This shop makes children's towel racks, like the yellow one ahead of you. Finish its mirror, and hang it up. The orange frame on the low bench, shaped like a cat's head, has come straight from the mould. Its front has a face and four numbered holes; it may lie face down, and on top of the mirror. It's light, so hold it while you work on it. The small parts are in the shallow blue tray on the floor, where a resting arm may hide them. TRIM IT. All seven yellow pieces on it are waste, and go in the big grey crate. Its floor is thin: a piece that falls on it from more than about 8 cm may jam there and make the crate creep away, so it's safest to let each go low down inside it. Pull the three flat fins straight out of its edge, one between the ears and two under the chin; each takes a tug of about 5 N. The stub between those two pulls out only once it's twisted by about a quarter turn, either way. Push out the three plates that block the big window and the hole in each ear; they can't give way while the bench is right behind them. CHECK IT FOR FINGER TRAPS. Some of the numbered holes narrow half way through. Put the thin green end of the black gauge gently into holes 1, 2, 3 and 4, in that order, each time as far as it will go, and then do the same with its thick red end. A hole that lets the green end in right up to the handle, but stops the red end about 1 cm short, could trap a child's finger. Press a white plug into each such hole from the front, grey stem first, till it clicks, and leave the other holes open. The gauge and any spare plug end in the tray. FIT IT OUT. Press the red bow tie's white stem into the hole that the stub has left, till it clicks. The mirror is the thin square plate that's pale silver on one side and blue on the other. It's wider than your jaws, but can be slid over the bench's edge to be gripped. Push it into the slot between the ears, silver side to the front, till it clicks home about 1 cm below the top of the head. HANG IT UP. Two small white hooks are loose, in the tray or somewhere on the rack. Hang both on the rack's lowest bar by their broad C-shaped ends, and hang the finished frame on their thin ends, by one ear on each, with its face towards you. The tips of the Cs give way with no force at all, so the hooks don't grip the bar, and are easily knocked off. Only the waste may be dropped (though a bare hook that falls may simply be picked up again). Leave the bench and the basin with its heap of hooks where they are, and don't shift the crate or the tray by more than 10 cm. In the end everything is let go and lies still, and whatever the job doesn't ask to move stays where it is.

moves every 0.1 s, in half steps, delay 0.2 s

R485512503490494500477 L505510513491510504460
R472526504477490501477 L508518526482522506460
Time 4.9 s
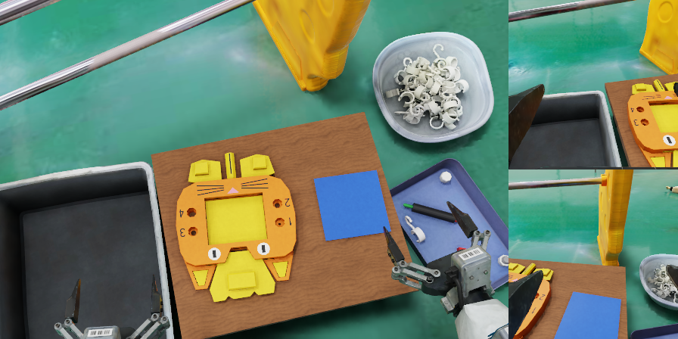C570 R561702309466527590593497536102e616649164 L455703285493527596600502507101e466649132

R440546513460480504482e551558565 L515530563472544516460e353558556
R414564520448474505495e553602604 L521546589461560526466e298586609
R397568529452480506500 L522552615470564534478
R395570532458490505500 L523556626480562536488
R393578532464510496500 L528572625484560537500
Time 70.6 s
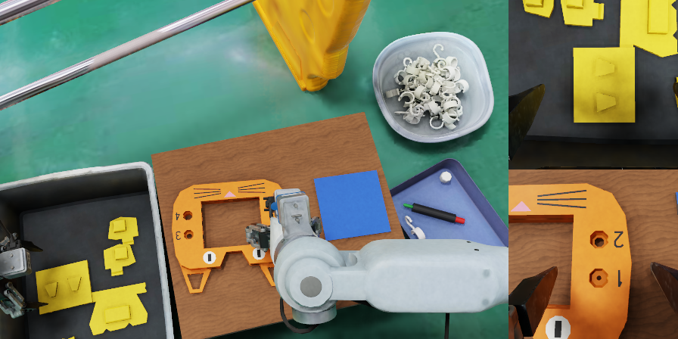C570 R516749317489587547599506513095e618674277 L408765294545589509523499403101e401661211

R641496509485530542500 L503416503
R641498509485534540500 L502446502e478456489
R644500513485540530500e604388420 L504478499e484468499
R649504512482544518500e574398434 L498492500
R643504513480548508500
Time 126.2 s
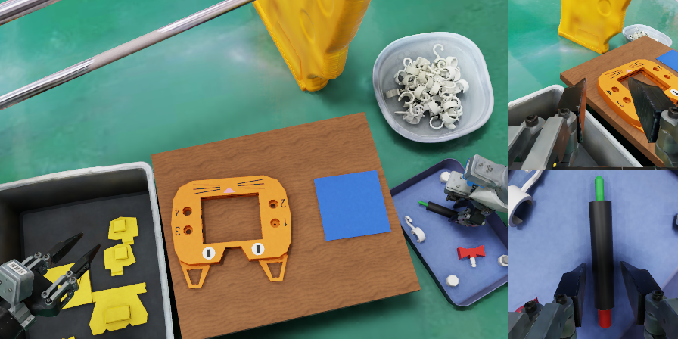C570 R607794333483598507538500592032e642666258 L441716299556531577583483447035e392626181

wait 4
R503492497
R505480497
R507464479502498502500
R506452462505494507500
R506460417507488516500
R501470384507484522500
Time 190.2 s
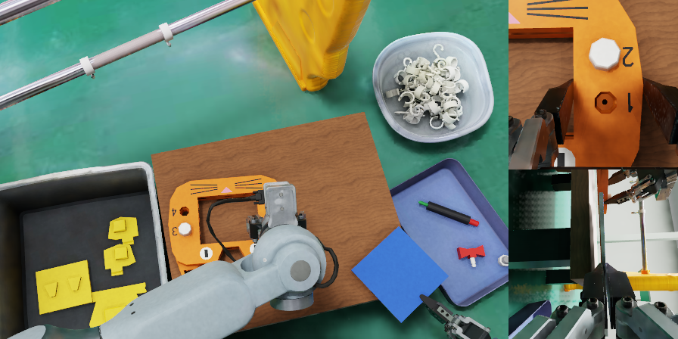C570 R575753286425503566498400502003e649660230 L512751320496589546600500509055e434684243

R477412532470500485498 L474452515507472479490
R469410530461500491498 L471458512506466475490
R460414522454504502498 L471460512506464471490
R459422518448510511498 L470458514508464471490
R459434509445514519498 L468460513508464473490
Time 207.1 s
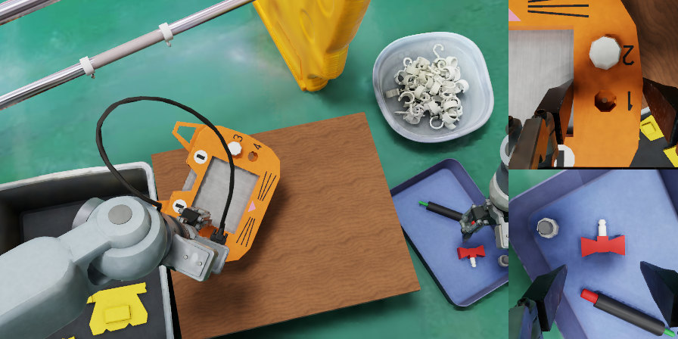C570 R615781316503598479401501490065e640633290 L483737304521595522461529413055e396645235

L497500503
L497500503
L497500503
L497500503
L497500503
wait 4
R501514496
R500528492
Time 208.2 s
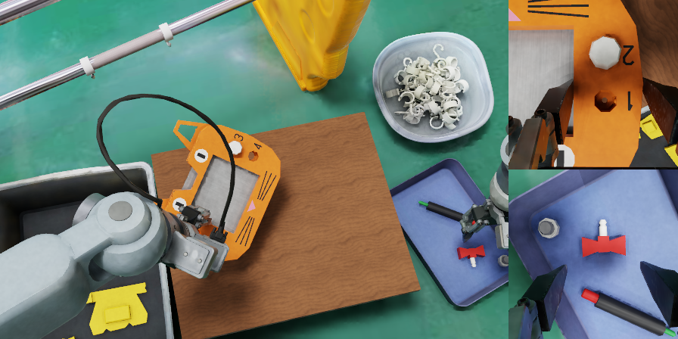C570 R615781316503598478400501490065e640633290 L482737305521595522461529412055e396646235

R501540486500502500500
R503540484
R503534486e477510522
R503528488e474504523
R505516495
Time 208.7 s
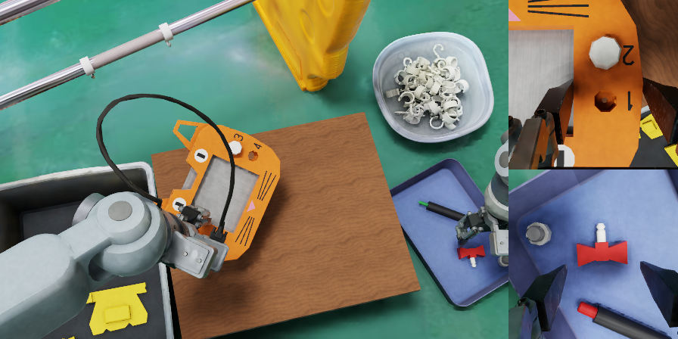C570 R614789313502598479400500492065e637636292 L482737305521595522461529412055e396646235

R507514497
R502514498
R501516494
R501516494e482502517
R501514496e480500518
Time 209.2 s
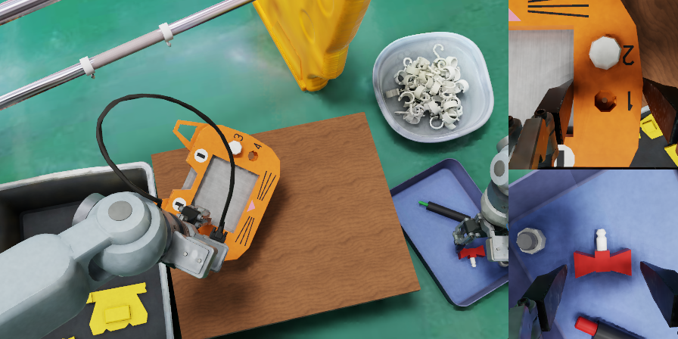C570 R614793312503598479400501491065e634638295 L482737305521595522461529412055e396646235

R504510499
R505504503500500500471
R502502500500500502471
R500502498500500500479
R503502497500500500488
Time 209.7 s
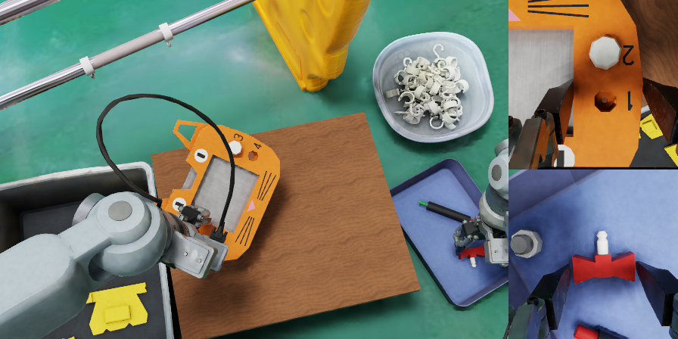C570 R614795312502598479400500491049e631638297 L482737305521595522461529412055e396646235

R503502497500500500488
R501502496500500500488
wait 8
R501492496
R501482496
R500456502500504500490
R497436505502508500490
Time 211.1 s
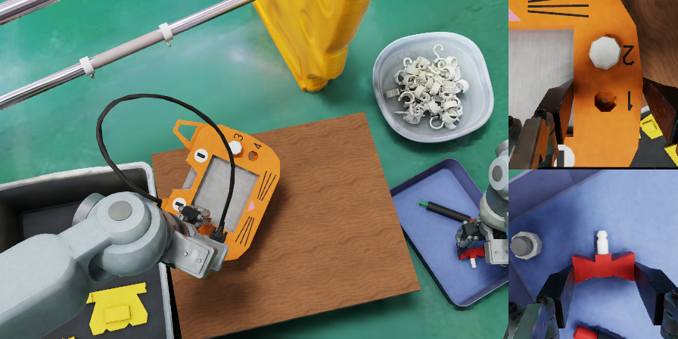C570 R614793312502598479400500491049e633635295 L482737305521595522461529412055e396646235

R489418514507526504490e547434473
R477410520513542505490e557430457
R470406524517554506490
R458408522516560510490
R444412520516562512490
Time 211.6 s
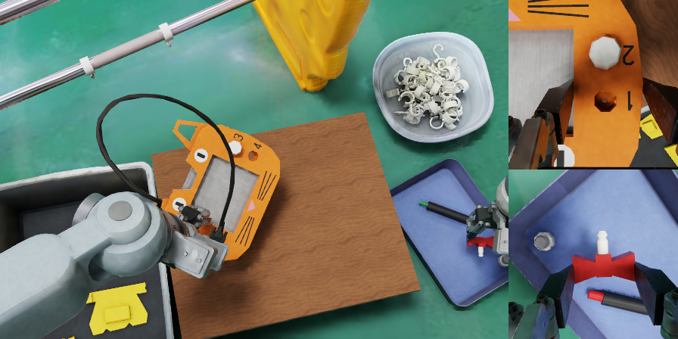C570 R613774315496599487402499521049e644624287 L482737305521595522461529412055e396646235

R436418519515564514490
R424428512513564517490
R419434507512562519490
R405442502510560521490
R398446498509560523490
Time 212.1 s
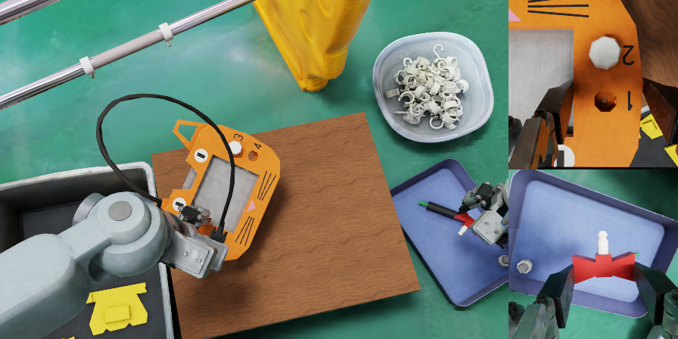C570 R598756319483598506431484571049e655617272 L482737305521595522461529412055e396646235

R387456493508558526490
R384464487506558528490
R379474482502552527490
R373480482502548527490
R373488480502542527490e474552541
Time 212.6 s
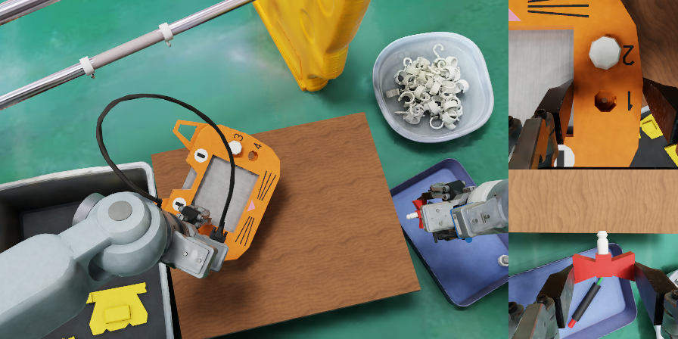C570 R571745319470592526484469594049e655619270 L482737305521595522461529412055e396646235

R374492478500538527490e468566544
R374498478498536526490
R373500480501532525490
R377504483501526523490
R378506485500522520490
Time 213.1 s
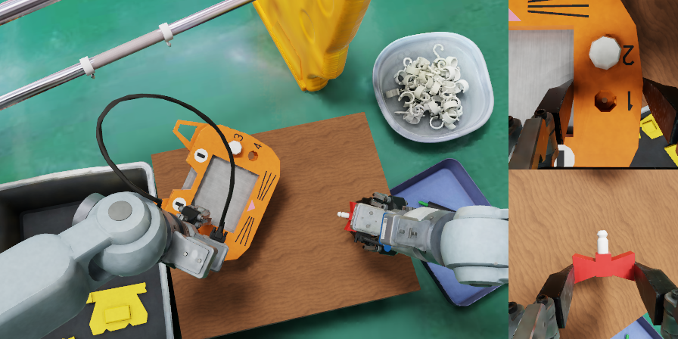C570 R540743316462583540526468591049e646633281 L482737305521595522461529412055e396646235

R400504496499514514490
R420500503500508508490e437540543
R454498512e454510539
R473496512
R495498511
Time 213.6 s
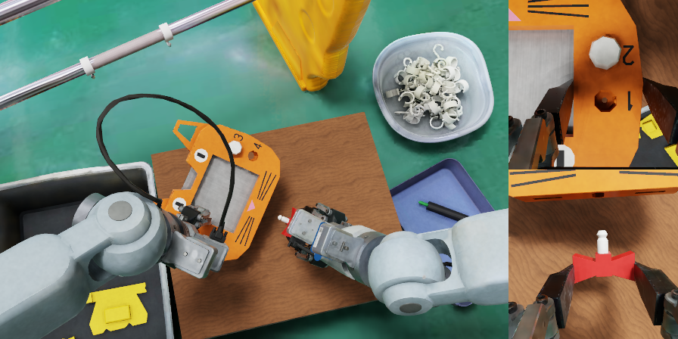C570 R517743314458579544540473588049e633647290 L482737305521595522461529412055e396646235

R499498506
R501500504
R501500504
R501500504
R501498504
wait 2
R497498503
R495496503
R489494504
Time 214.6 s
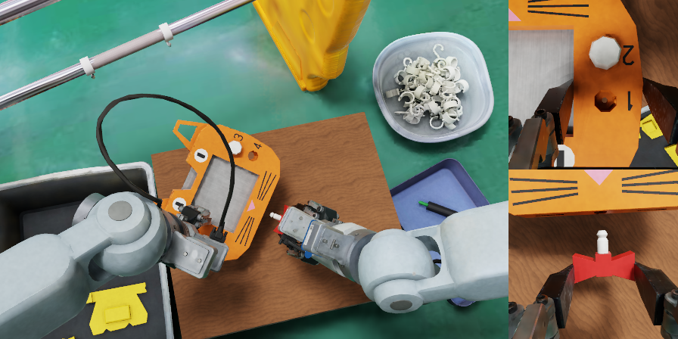C570 R516743315458579544540472587049e630647294 L482737305521595522461529412055e396646235

R485492505e478486526
R484492507e475480531
R486492509
R490496508
R489494506
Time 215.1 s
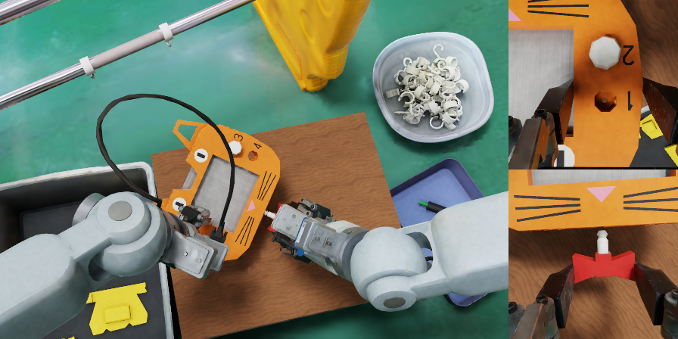C570 R513742316458579544540472587049e626645297 L482737305521595522461529412055e396646235

R488494508e478482526
R486492507e473478529
R486492509
R486494507
R490496506
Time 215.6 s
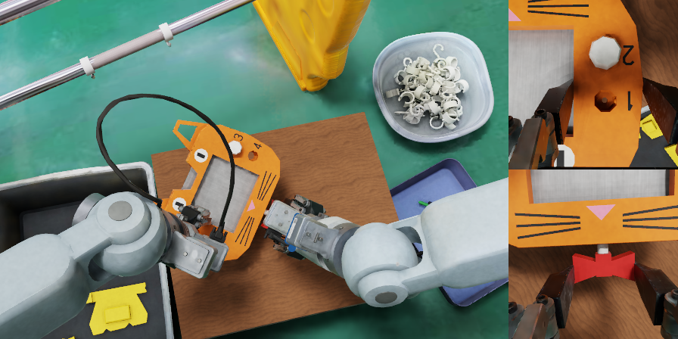C570 R510741317458579544540472587049e622643302 L482737305521595522461529412055e396646235

R489494506e479482520
R487492505e474478525
R486492507
R487490505 L504500499
R489492504 L505500497
